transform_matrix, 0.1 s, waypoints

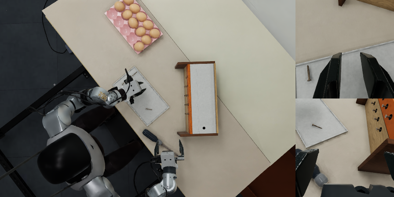R 282 -163 113, 50 71 -49, 85 -50 16, 82. L 323 87 66, 81 -13 -57, -15 -99 1, 24. Camera 288 -3 1221, 2 3 -100, 83 -56 0
right matrix: 0.135 0.854 0.502 0.282 0.499 -0.496 0.710 -0.163 0.856 0.155 -0.493 0.113; gripper: 0.082
left matrix: 0.568 -0.149 0.809 0.323 -0.078 -0.989 -0.127 0.087 0.819 0.009 -0.573 0.066; gripper: 0.024

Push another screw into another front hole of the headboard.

right matrix: 0.134 0.854 0.502 0.282 0.499 -0.496 0.710 -0.163 0.856 0.155 -0.493 0.113
left matrix: 0.586 -0.070 0.808 0.281 -0.032 -0.997 -0.064 0.113 0.810 0.012 -0.586 0.051
